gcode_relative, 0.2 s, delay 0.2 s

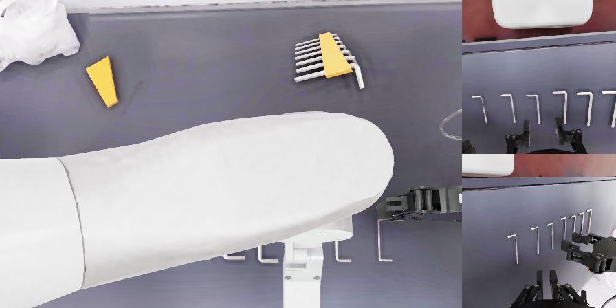R 380 -140 69, 1 70 -71, 1 71 70, 10. L 367 -39 50, -2 -3 -100, 1 100 -3, 36. Camera 287 4 720, 24 4 -97, -1 -100 -4

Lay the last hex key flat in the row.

T1 G91 G1 X0.0 Y0.0 Z0.0 A0.0 B0.0 C0.0 S10.4
T2 G91 G1 X6.9 Y18.6 Z24.5 A-2.3 B-0.2 C-0.3 S39.8
